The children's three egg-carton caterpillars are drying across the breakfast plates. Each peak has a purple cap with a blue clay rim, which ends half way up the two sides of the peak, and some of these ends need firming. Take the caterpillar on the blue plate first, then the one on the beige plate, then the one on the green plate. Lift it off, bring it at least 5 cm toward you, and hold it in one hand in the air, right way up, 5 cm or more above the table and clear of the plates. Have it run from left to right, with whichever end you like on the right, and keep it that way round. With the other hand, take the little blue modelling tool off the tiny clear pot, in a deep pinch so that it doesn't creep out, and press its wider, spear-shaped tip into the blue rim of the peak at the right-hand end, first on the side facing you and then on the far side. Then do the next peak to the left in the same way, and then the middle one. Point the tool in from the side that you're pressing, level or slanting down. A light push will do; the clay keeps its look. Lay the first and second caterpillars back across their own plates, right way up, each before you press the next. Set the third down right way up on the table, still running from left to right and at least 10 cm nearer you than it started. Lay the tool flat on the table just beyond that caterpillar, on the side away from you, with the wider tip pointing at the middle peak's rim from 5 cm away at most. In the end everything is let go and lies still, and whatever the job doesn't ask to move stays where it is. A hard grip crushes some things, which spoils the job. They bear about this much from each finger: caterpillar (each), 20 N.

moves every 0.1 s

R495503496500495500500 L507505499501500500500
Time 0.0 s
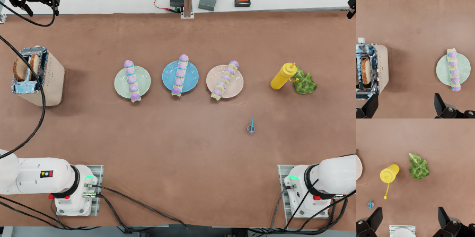C571 R654649394502599486600499505089e640591287 L374649402495600497600505507088e376592286

R491506491500490501500 L514511498503501500500
R483511484500482501500 L526519497505502499500
R477514478501476501500 L535524495507502499500
R473515472502473501500 L541526490508501499500
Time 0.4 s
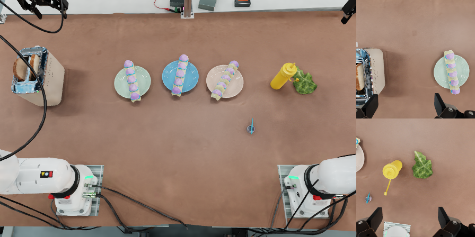C571 R649653392502599485598501521089e639590285 L380656404495600500600505504088e377591284

R472514468502472501500 L543525486509501499500
R474514466502471501500 L543524484509501498500
R476514466502471501500 L542523483509501498500
R477515467502470501500 L541523484509500498500
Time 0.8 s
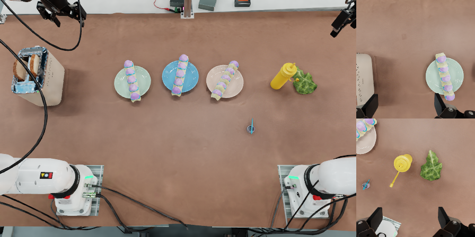C571 R640658385503599485588504547089e638589276 L393664403495600507600505501088e378590279

R477515467503470501500 L541524485509500497500
R477516468503470501500 L541524485509500497500
R477515468503471500500 L541524486509501497500
R477515468503471500500 L541524486509501497500
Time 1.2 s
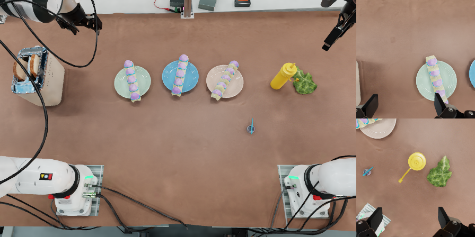C571 R632663378505599487571506570089e638588268 L405673401497599515600503499088e380589275

R477516468503470500500 L540523486509501497500
R477517469503470501500 L540523486509500497500
R478517470503470501500 L539522486509500498500
R479518470503471501500 L538522487510500498500
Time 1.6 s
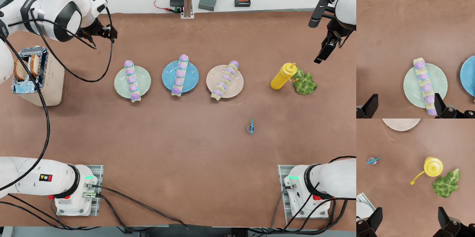C571 R624669370506599488548507587089e639587261 L417682399500598522600501497088e381589273

R479519471503471501500 L537522488510501499500
R479520471503471501500 L536522488510501499500
R479521472503470501500 L534522489510501500500
R480522473503470501500 L535522491510501500500
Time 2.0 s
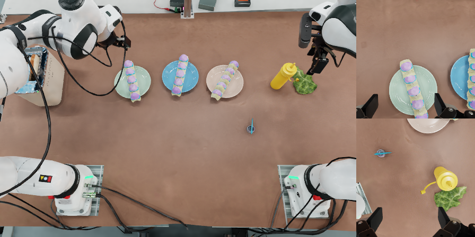C571 R617676363507599490522508597089e640588255 L429690396502596529600499495088e383589273

R480523473503470502500 L536523493509501500500
R481525474503470502500 L538525495509502500500
R481526474503470502500 L539527497509502500500
R481528474503471502500 L541529498509502499500
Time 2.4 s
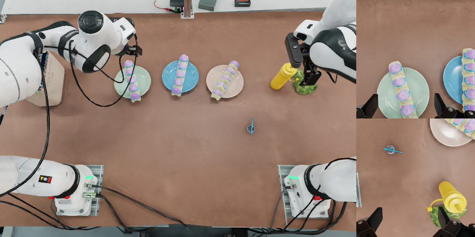C571 R610685357507599492493508599089e642588251 L440697394502593538600501493088e385590275

R481528475503471502500 L542530498508502498500
R481530475503471502500 L543530498508502498500
R482531476503470502500 L543530498508502498500
R483533477503470502500 L544530498507502498500
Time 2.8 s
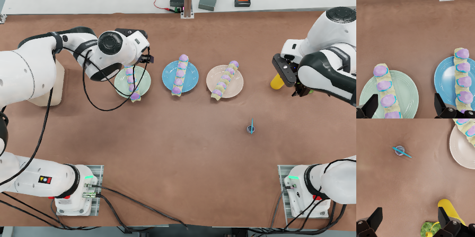C571 R604695351507600494465508593089e644589249 L451707392503589545600501490088e387591282

R483534478503470503500 L545529498507503497500
R484536479503471503500 L546528500507503497500
R485537480502471503500 L547526503508503497500
R490526485502479502500 L536518506505501497500
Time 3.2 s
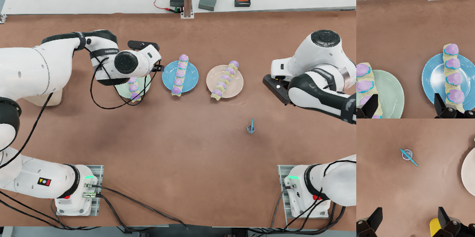C571 R598707345505600497440506580089e645589250 L462715389505586551599501488088e390594289

R490527486502479502500 L537519507505501497500
R488530488501477502500 L537519508506502498500
R491525491501481502500 L530515508506501498500
R489531490501480501500 L534518506506502498500
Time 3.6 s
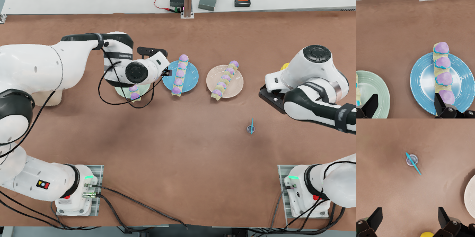C571 R595715341504600499426504567089e645589251 L470721388508584554599500486088e394598296

R488535490500478501500 L537520506507502498500
R490528492500482501500 L530515507506501499500
R489533491500480501500 L533518506506501499500
R488534491500478502500 L535519507507501499500
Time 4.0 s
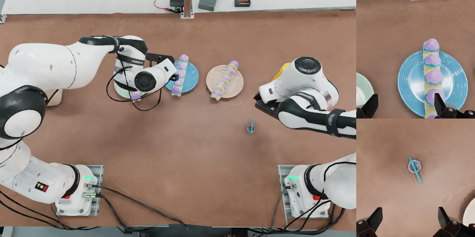C571 R592723338503600499416503555089e643588255 L477726387510582557599500484088e398601300

R490528493500481502500 L530515508507500499500
R490528492500482501500 L530516508507500499500
R491525493500484501500 L528514508506501499500
R491524493501485501500 L526512508506501499500
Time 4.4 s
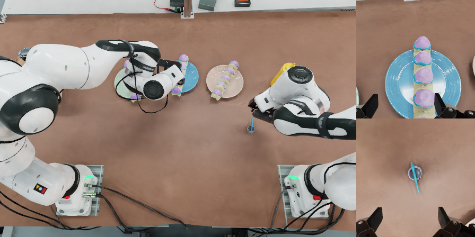C571 R589732335502600500407502537089e640587262 L485732387511579561598500482088e403605304

R492522494500486501500 L523511508506501499500
R494516495500489501500 L519507509505500499500
R495513496500491501500 L517505508505500499500
R496511497501492501500 L515504508504500499500
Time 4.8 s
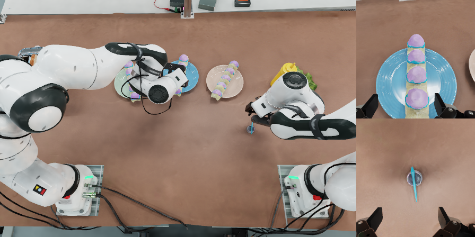C571 R587737334501600500404501528089e637588267 L489735386512578562598500481088e406608306

R496510497501493501500 L515503508505500499500
R497510497501493501500 L514503508505500499500
R497510497500493501500 L515504507505500499500
R497510497500492501500 L515504507504500499500
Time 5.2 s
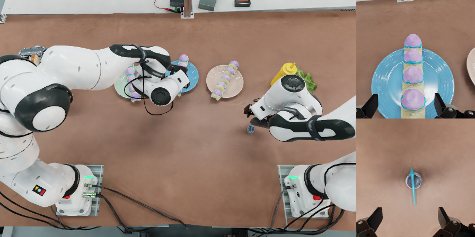C571 R586739333501600500403501523089e635588269 L491737386512576563598501481088e407609307

R497508498500494501500 L513502507504500499500
R498506498500496501500 L511500508504500499500
R498503499 L508499508503499499500
R499502499 L507498508503499499500
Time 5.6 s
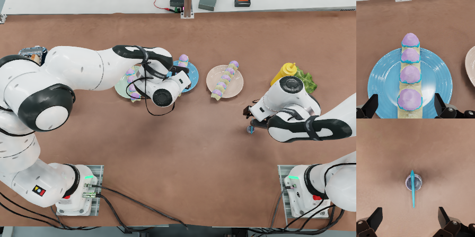C571 R586741332501600500402501520089e634588270 L492737386512576564598501481088e408610307

L507498508503499499500
L507498507503499499500
L506499506
L505500503
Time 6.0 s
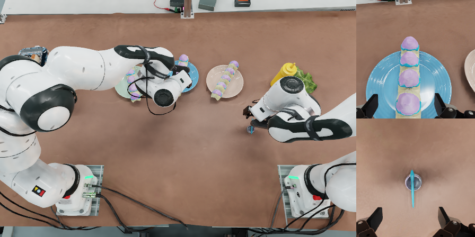C571 R586741332500600500402500519089e634588270 L493737388512575565598500481088e409611307

L502500502
hold
hold
hold
